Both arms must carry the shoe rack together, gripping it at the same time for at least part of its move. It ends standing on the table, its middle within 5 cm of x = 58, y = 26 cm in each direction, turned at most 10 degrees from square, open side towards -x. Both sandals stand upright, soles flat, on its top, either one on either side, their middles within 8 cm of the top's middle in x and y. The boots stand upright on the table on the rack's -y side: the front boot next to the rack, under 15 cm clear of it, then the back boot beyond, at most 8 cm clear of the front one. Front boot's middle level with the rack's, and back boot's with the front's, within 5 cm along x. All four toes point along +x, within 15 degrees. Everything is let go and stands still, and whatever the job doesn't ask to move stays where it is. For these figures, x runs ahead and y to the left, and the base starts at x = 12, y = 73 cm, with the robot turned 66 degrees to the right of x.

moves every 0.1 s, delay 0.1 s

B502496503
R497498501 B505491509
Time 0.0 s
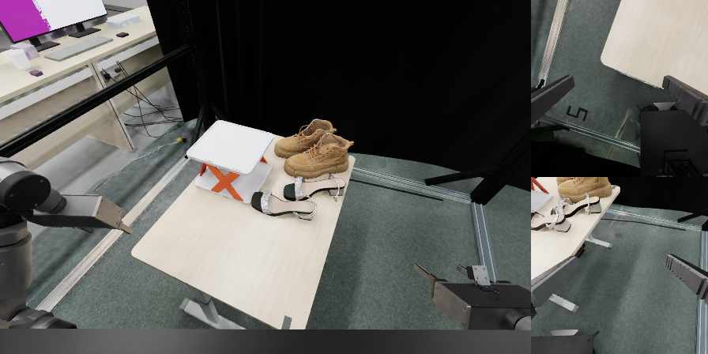C546 R603644314499564577600503499092e618620191 L406641333502596528600499497092e397624276 E500547

R497498501 B507487514
R498499500 B509484516
B509484517
R498499501 B509484517
B509484517
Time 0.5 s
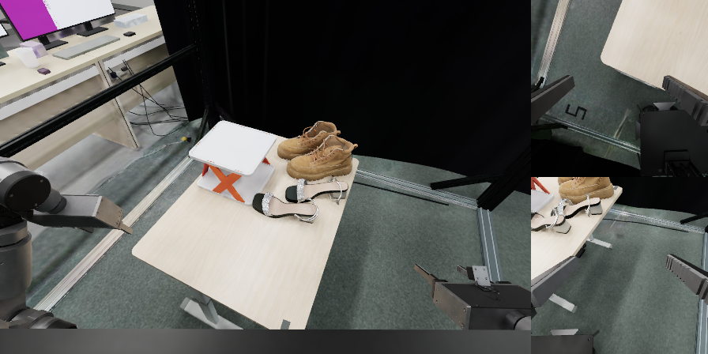C545 R604642316499564577600503499092e618618193 L407638335502596528600499497092e397622278 E500547

B509484517
B509484517
B509484517
B509484517
B509484517
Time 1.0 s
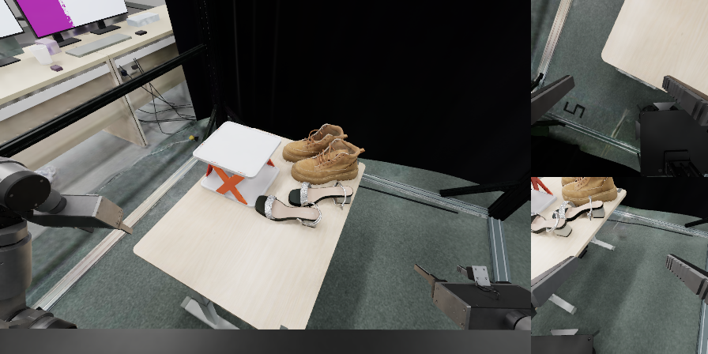C546 R601642316499564577600503499092e615618192 L404638336502596528600499497092e394622279 E500547

B509484517
B508484517
B508483517
B508483518
B509483518
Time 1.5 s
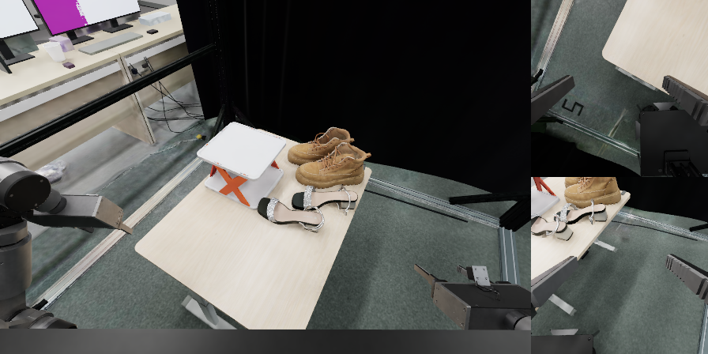C546 R603643316498564577600503500092e619619192 L406639333502596528600499498092e397623276 E500547

B509484517
B509484517
B509484517
B509484517
B509484518
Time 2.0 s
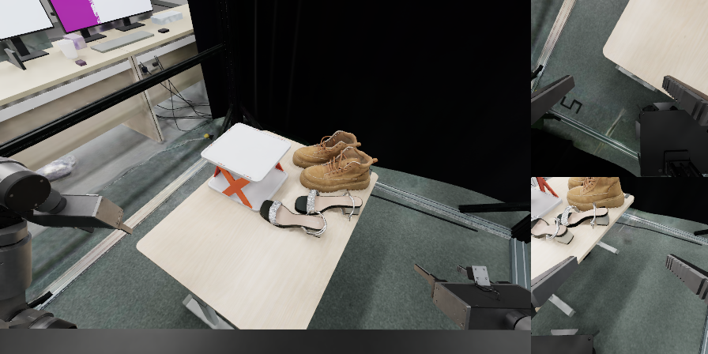C546 R603644318499564577600503498092e616620194 L406640339502596528600499496092e396624282 E500547

B509484517
B509484517
B509484517
B509484517
B509483518
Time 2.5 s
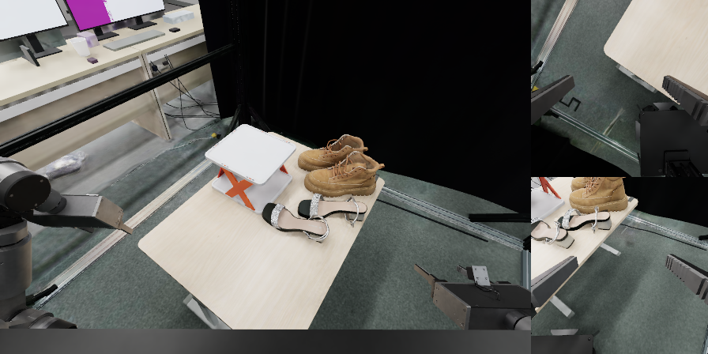C546 R602643316498564577600503500092e617619193 L405640335502596528600499498092e396623277 E500547

B509483518
B509483517
B509484517
B508484517
B508484517
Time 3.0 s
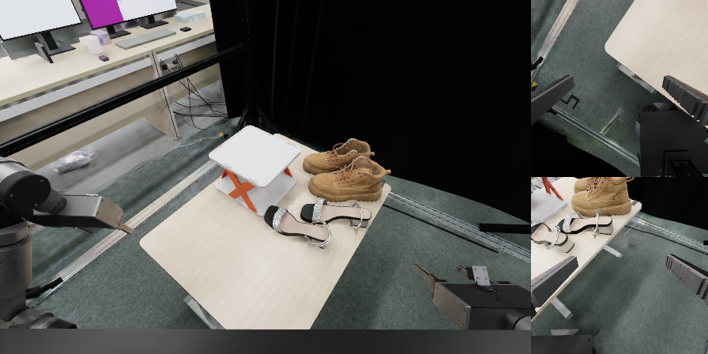C546 R601644316499564577600503499092e616620192 L404641335502596528600499497092e395624278 E500547

B508484517
B509484517
B509484518
B509484518
B509483517
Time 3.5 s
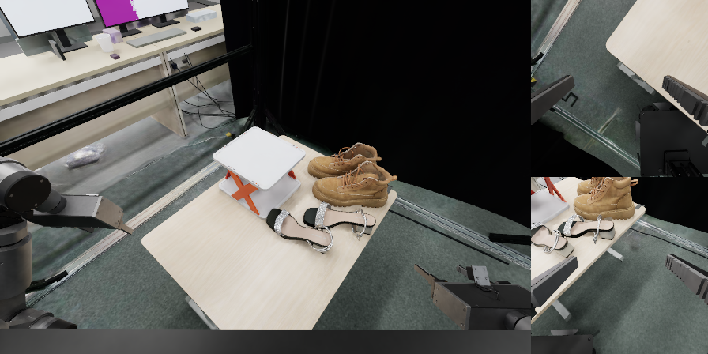C546 R597643316499564577600503499092e611619192 L400640337502596528600499497092e391623279 E500547

B509483517
B509483517
B509484517
B509484517
B508484517
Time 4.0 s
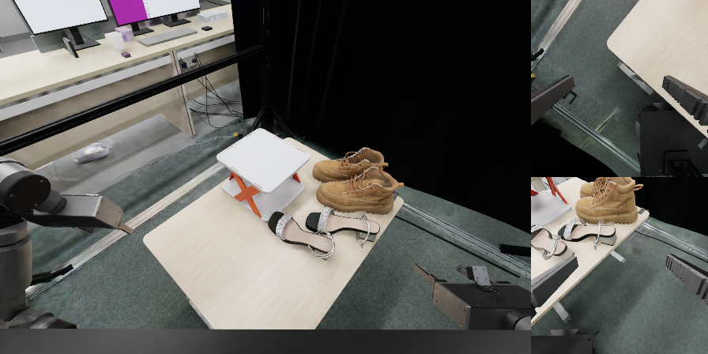C545 R600642317499564577600503499092e614617193 L403638337502596528600499497092e394622280 E500547

B508484517
B508484517
B509484517
B509484518
B509483518
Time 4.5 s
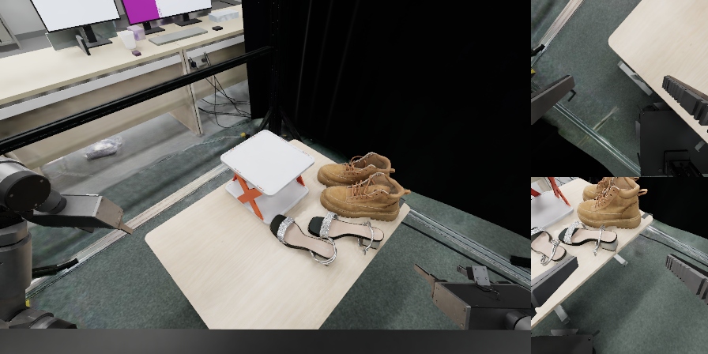C546 R601641318499564577600503499092e616617194 L404637337502596528600499497092e395621279 E500547

B509483517
B509483517
B509484517
B508484517
B508484517
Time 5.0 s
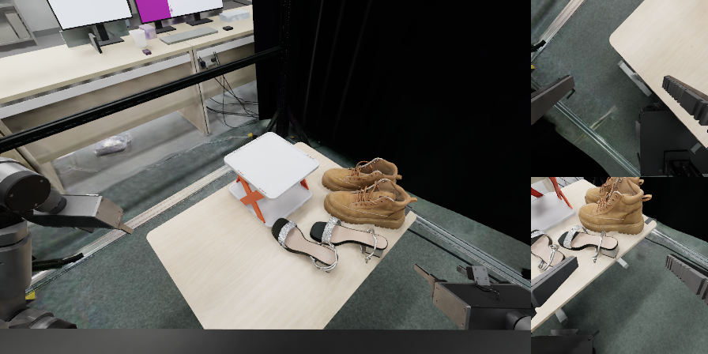C546 R602642317499564577600503499092e616618193 L405639337502596528600499497092e395623280 E500547

B508484518
B509483517
B509483517
B509483517
B509484517
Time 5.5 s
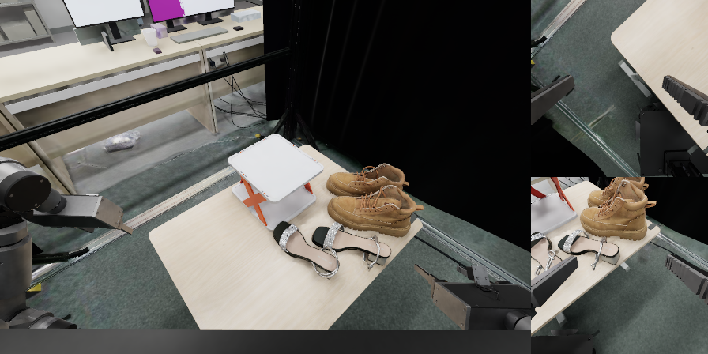C546 R606638317498564577600503501092e622614193 L408634334501596528600499499092e400618276 E500547

B508484518
B508484518
B508484517
B509483517
B509483517
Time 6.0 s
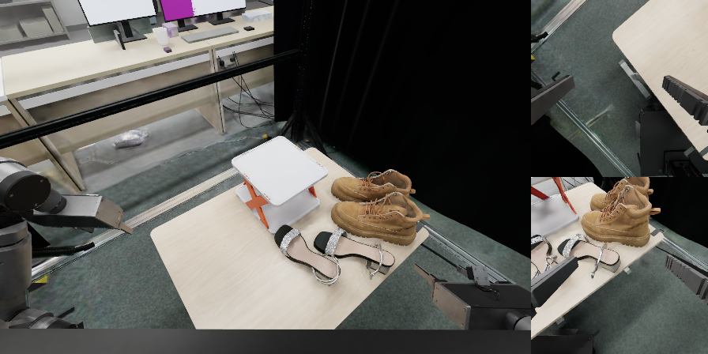C547 R603645314499564577600503499092e617620190 L406641333502596528600499497092e396625276 E500547

B509483517
B508484517
B508484517
B508484517
B509484518
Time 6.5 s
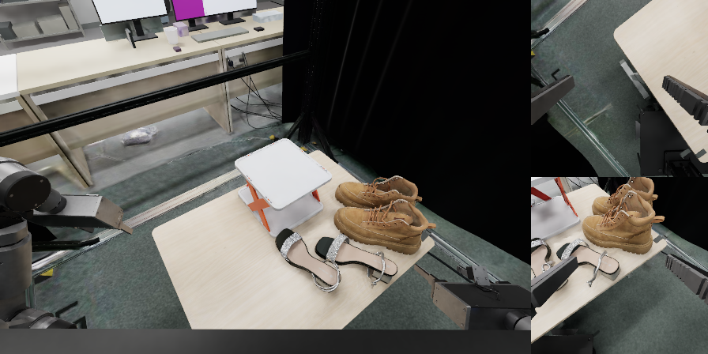C547 R602642316499564577600503499092e617618193 L405639335502596528600499497092e396622278 E500547

B509483518
B509483517
B508483517
B508483517
B508484517
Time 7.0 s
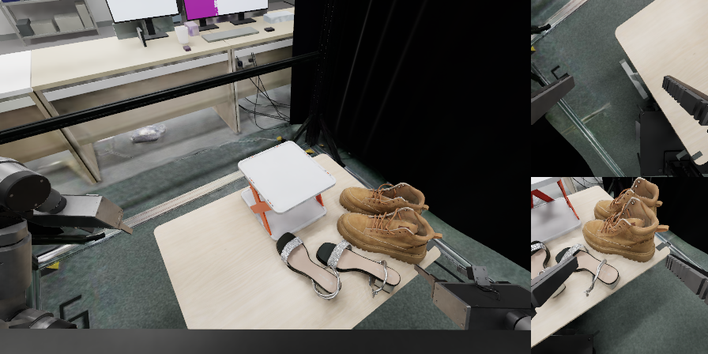C546 R600642315499564577600503498092e613618191 L403638336502596528600499496092e393622279 E500547

B509484518
B509484518
B509484517
B508483517
B508483517
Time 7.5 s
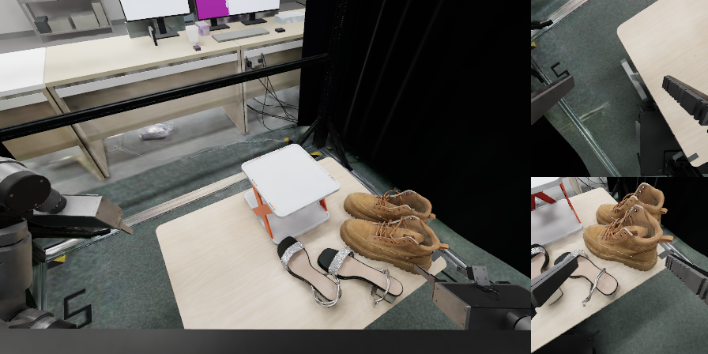C547 R602644313500564577600503498092e615620189 L406641334502596528600499496092e395625277 E500547

B508483517
B508484517
B509484517
B509484517
B509484517
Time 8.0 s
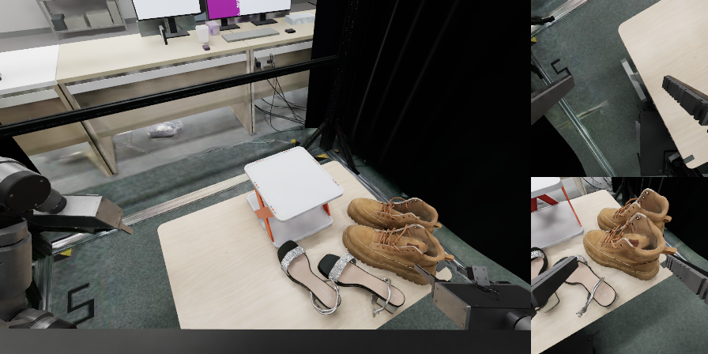C547 R601646313498564577600503500092e617622189 L404642331502596528600499498092e395626274 E500547

B508483517
B508483518
B508483517
B508483518
B508484517
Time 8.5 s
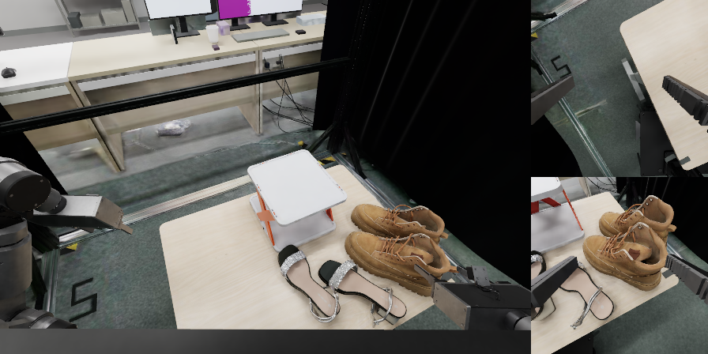C546 R597647319499564577600503499092e612623195 L400643338502596528600499497092e391627281 E500547

B508484517
B508484517
B509484517
B509483517
B506488513
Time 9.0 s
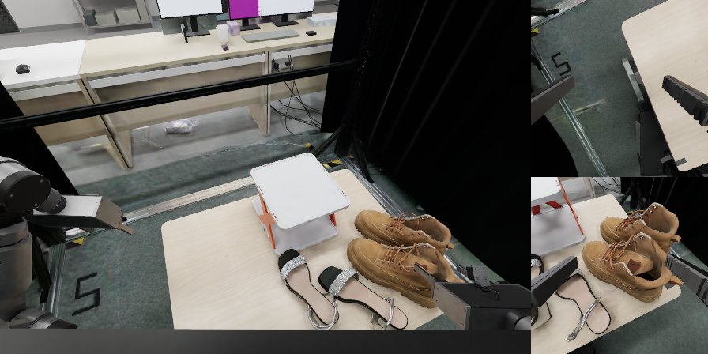C546 R602643315500564577600503498092e614618190 L405639336502596528600499496092e395623279 E500547

B503492508
hold
hold
hold
hold
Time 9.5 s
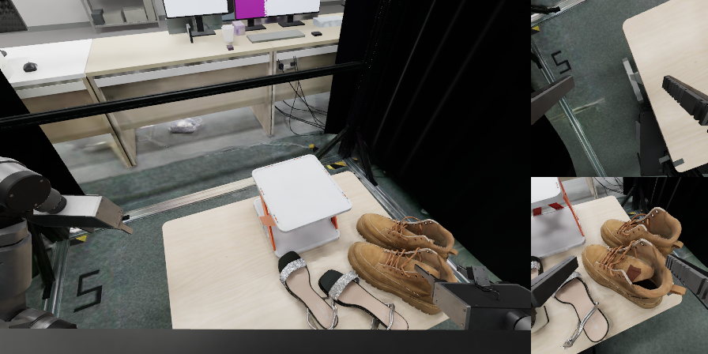C546 R605646314500564577600503498092e617621189 L408642336502596528600499496092e401627277 E500547

hold
R489503508506493490494 L525504513505495488493
R477505517511486480494 L550508527509490476493
R473506519512484478492 L556510529509489472491
R473506519513484478494 L556510529510489472493
R473506519513484478491 L556510529510489472490
R472505520513484478493 L556510528509489472493
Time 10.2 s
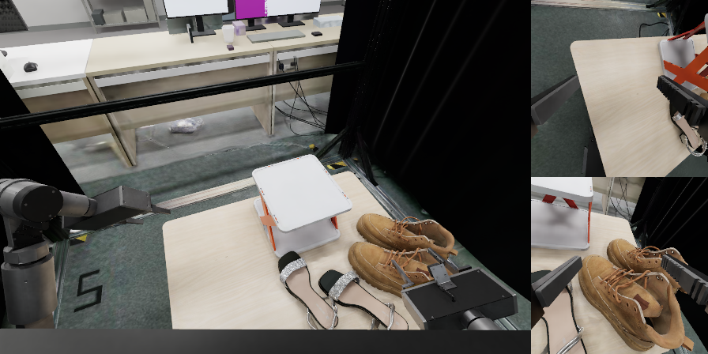C546 R591649324498545589589461522080e616622189 L437646352539578550586450510077e417633265 E500547

R473505519513484478491 L556510528510489472490
R473505519513484478493 L556510528510489472492
R472505519513484477491 L555510528509489472490
R472505520514484477493 L555509529509488472493
R473506520513484478491 L554508529509488472490
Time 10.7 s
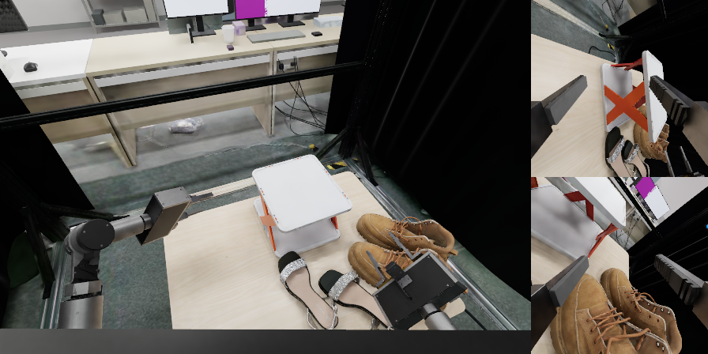C546 R575651335484526595555422530067e620626198 L468650369558539572545412511064e437634248 E500547

R473506519513485478493 L554508528510489472492
R473505520514484478491 L553508528510488472490
R472505519513484478493 L552508529509488472493
R473505519513484477491 L529507517504493483500e493500522
R473505520513484477493 L511505512500495490500e497499514
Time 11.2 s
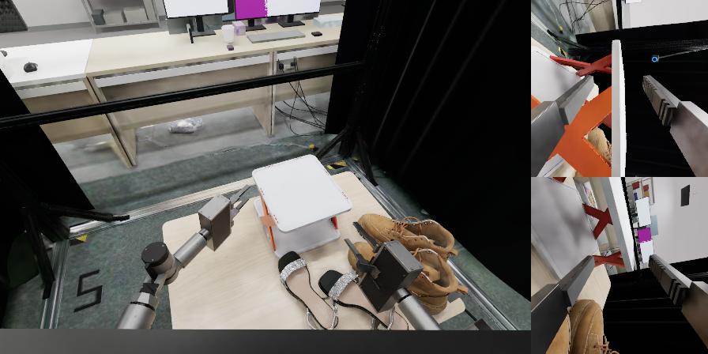C546 R560654346463514592508402518054e627630213 L493653381554501584503400499051e441633246 E500547

R486502512507491487500 L501502505499498496500
R498499503502498498500
Re496501497
hold
hold
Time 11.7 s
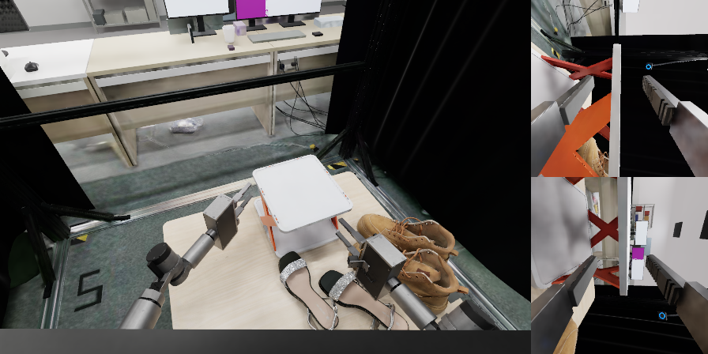C546 R556655349457512589495401511051e630631222 L493654382552500585499400500051e440633250 E500547

hold
hold
R494500514502500501500 L508499512
R489500527505500502500 L516499524
R488499527506500503500 L516497526
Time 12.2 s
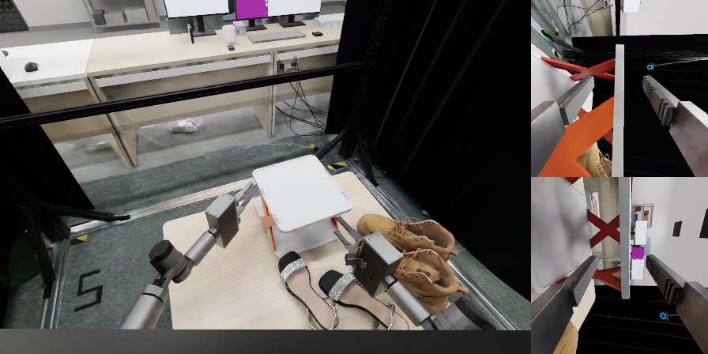C546 R554656354457509590497400508051e626633225 L496655387552501585500400500051e441630255 E500547

R488499523505500503500 L513496523
R488499522504500502500 L512497522
R488499522504500502500 L512498522
R493499512502500501460 L507497513500499500460
R498499502500500501460 L501496505500499500460
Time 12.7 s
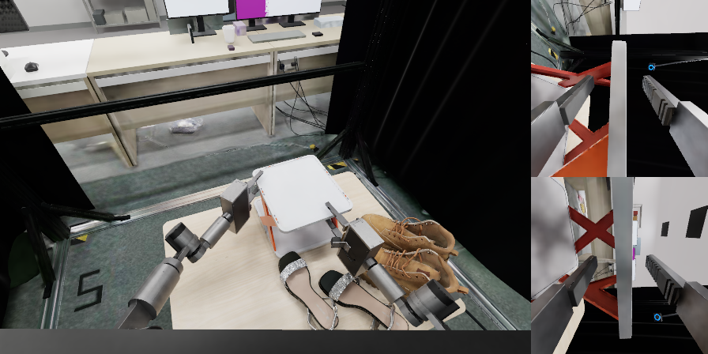C546 R548655365457501590501400501040e614638231 L502654397552500586500400500040e445624268 E500547

R500499500500500500460 L501499501500500500460
R500500500501501500473 L500501500500500500473
R500500500500501500486 L500500500500500500486
R500500500500500500490 L500500500500500500489
R501500500500500500490 L500500500500500500489
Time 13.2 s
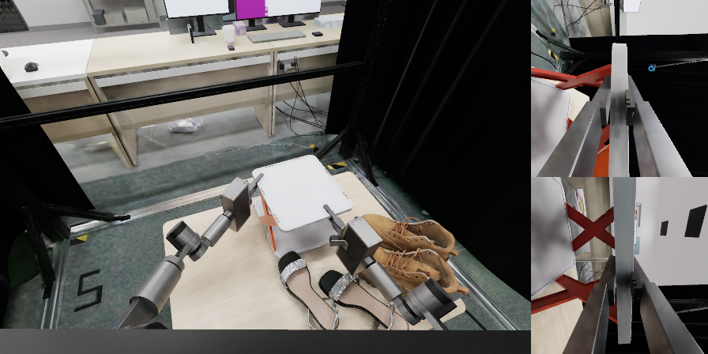C546 R549655365457501590500400501011e612638232 L502655397551501586501400500011e445623270 E500547

R500500500500500500490 L500500500500500500489
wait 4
R498499505 L498499505
R496498510 L496498510
R495496512 L495496512
R495496512 L495495512
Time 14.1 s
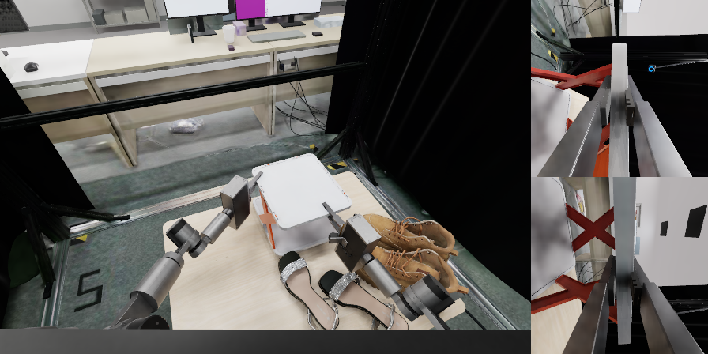C546 R548655368457501590500400501011e613638235 L501654400551501586501400501011e444623271 E500547

R493487506 L494486507
R492478501 L492477501
R493475499 L493476497
R492475497 L493477496
R496486499 L495488497e477511496
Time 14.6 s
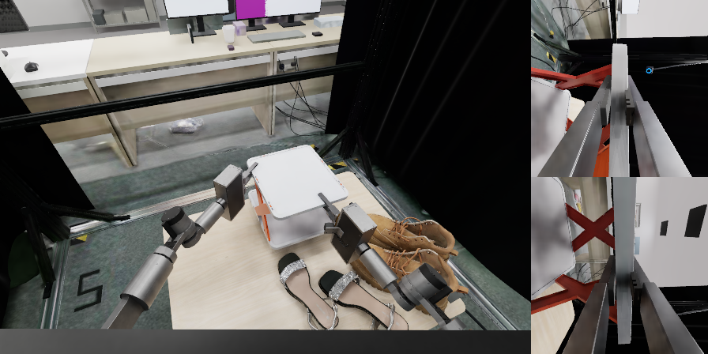C546 R543644369457501590500400501011e616637239 L497644402551501586501400501011e439627269 E500547

R499497500 L498499499e488504501
hold
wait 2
B498504500
B497509500
B495513500
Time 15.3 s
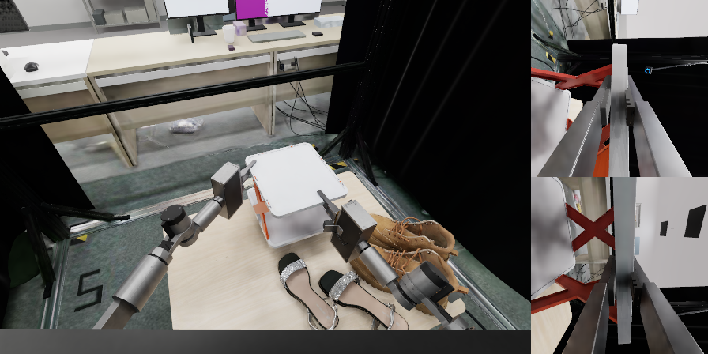C546 R543644369457501590500400501011e617637240 L496643401551501586501400501011e433629268 E500547

B494516500
B493516501
B493516501
B493517501
B493517501
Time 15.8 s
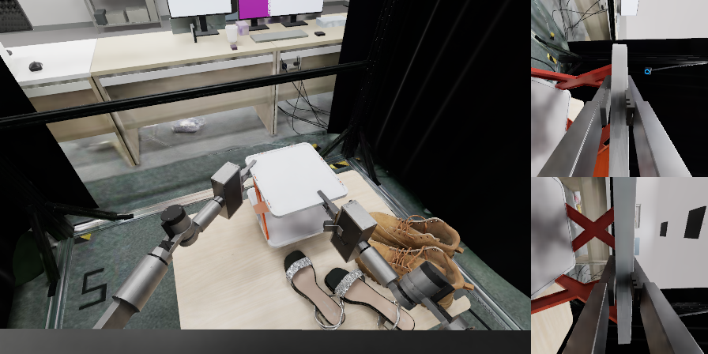C546 R534645372457501590500400501011e609638244 L487644404551501586501400501011e426630270 E500547

B493517501
B493517500
B493517501
B493517501
B493517501
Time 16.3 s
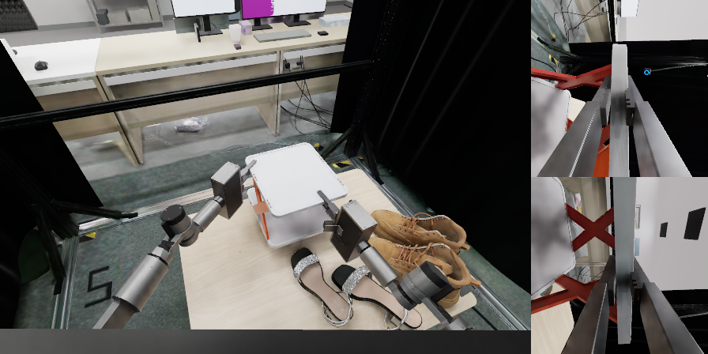C547 R538644365456501590500400501011e614637237 L490643397550501587501400501011e430629263 E500547

B493516500
B493516501
B493516501
B493517501
B493517501
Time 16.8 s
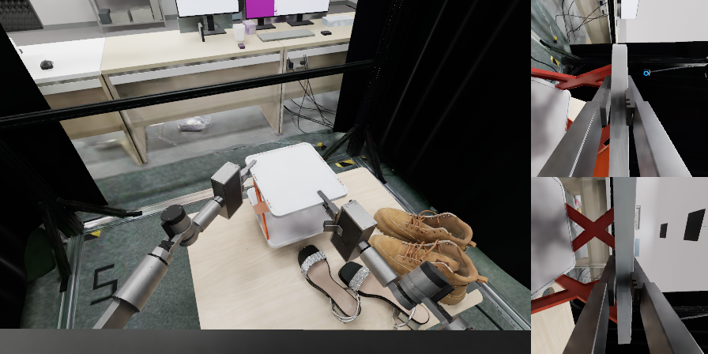C545 R538641372456501590500400501011e613634244 L490640404551501586501400501011e430626270 E500547

B493517501
B494517501
B494517501
B494517500
B495512500
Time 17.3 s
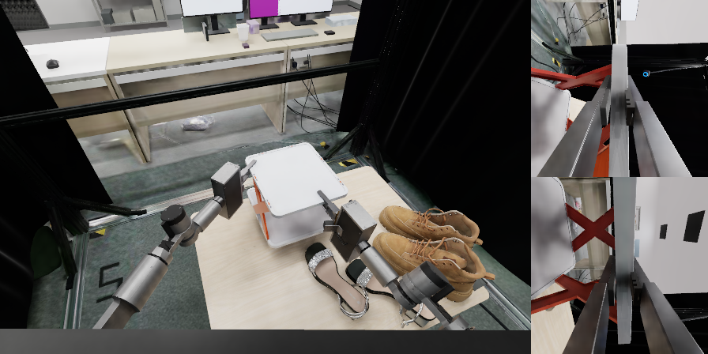C546 R540638369457501590500400501011e615631240 L493638400551501586501400501011e432623267 E500547

B497507500
hold
hold
hold
R483500487 L483500487
R466500474500501500490 L467500475500501500490
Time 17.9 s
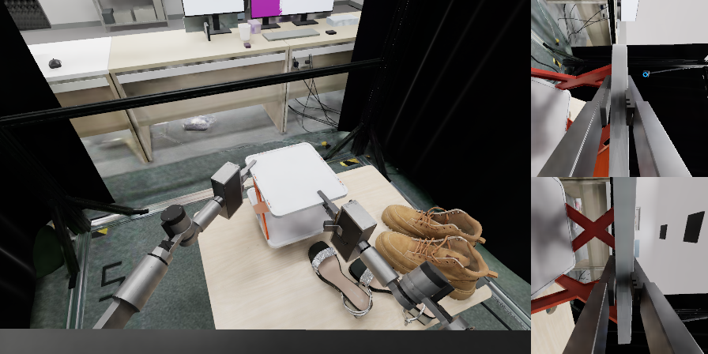C546 R538640368457500590500400500011e610635237 L491639400551500586500400500011e428629265 E500547

R460500469 L462503470
R460501469499502501490 L460505471499501501490
R460501469 L462503471500502501490
R460501469 L462504471
R462507471500501500490 L464508473
